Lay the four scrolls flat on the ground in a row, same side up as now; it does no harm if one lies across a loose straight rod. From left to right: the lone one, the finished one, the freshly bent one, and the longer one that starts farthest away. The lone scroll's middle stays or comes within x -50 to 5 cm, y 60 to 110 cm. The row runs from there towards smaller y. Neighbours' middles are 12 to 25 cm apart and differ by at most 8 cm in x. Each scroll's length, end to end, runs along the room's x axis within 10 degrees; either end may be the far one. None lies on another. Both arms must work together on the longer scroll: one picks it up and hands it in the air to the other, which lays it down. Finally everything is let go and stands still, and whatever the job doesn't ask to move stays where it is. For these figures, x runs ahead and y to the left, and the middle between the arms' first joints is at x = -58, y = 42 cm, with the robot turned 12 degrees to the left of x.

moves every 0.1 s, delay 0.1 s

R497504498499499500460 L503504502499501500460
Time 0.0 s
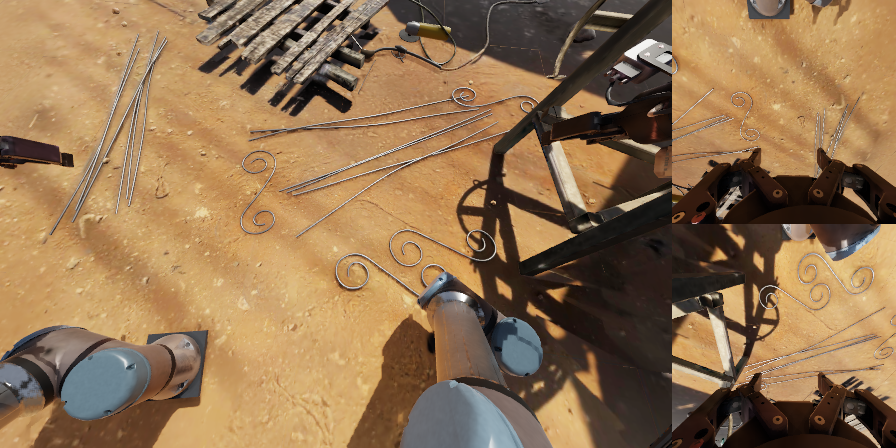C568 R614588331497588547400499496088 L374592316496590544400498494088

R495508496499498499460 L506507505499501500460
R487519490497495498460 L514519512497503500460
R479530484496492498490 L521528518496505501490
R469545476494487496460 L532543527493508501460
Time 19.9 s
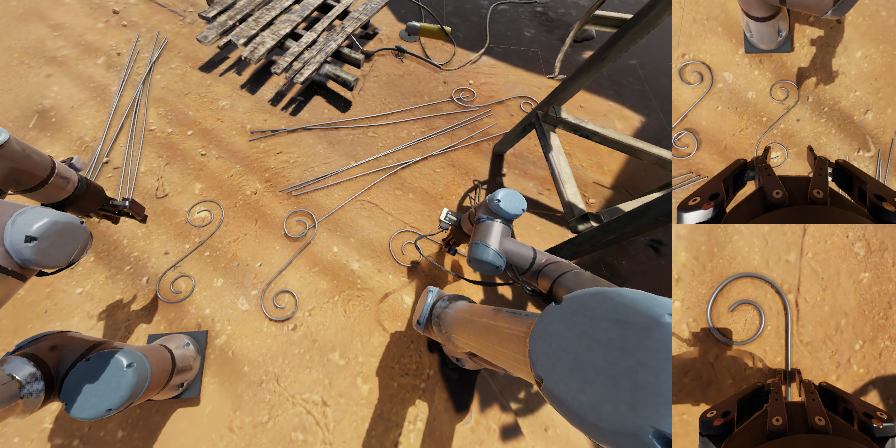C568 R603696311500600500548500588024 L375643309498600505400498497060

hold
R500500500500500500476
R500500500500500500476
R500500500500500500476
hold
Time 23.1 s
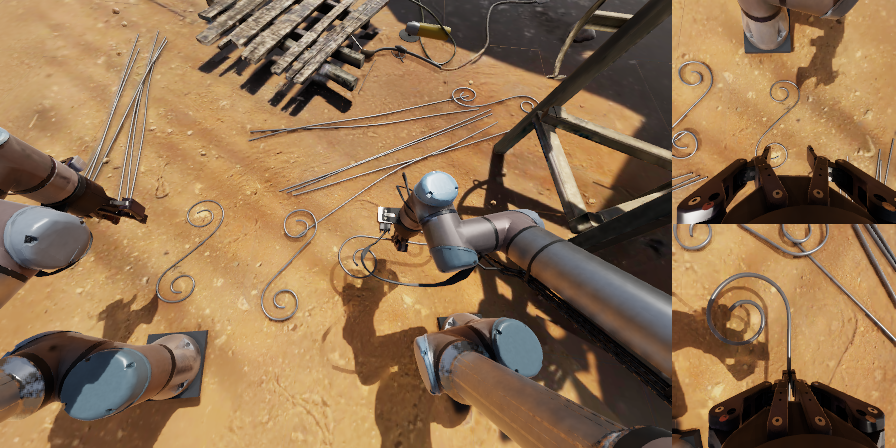C568 R548678309500600500508500600007 L375643309498600505400498497060

R388502491500476500493
R388502491500476500493
R388502491500476500493
R387502491500476500493
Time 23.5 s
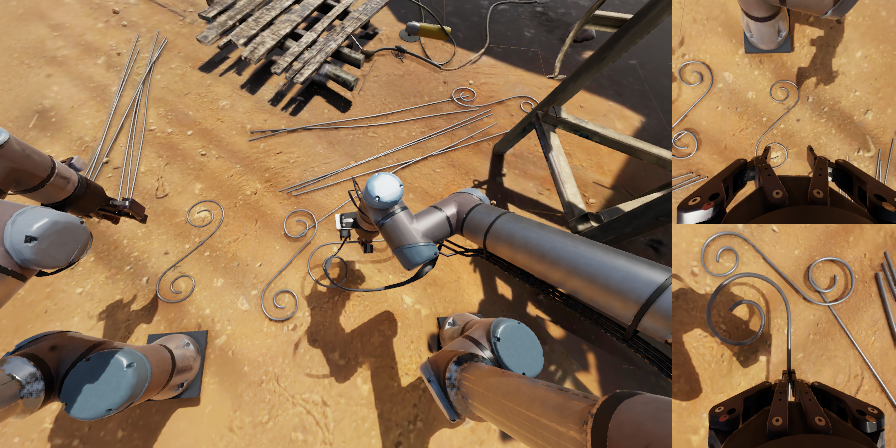C568 R521678308500600500488500599007 L375643309498600505400498497060

R388502491500476500493
R388502490500476500493
R388502490500476500493
R388502490500476500493
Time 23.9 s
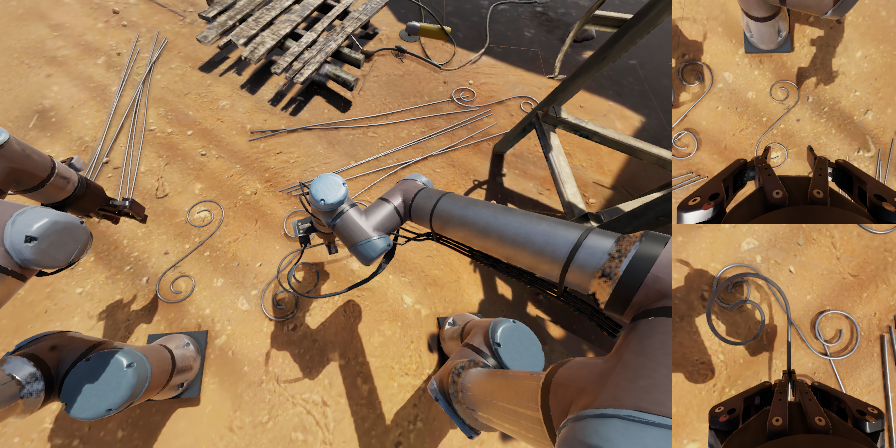C568 R497678307500600500471500596007 L375643309498600505400498497060

R388502491499476499493
R388502491499476499493
R389503491499476499493
R390503491500476500493
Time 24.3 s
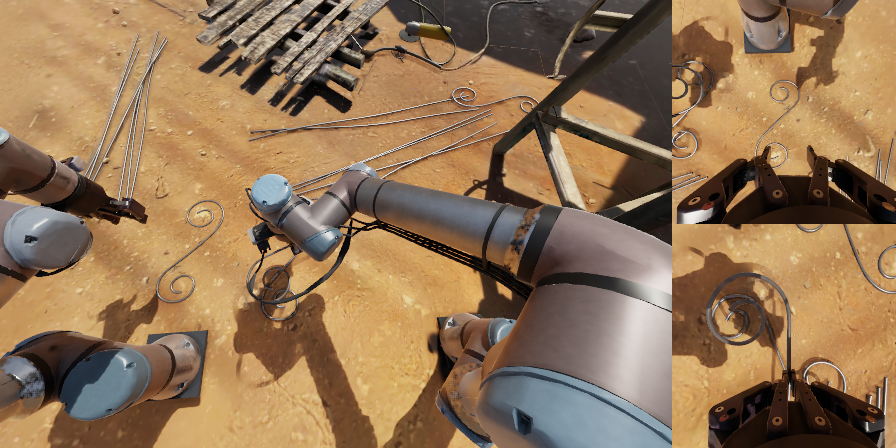C568 R470678306500600500452500588007 L375643309498600505400498497060

R392503491500476500493
R401508492500478500493
R410513492500480500493
R428527494500484500493
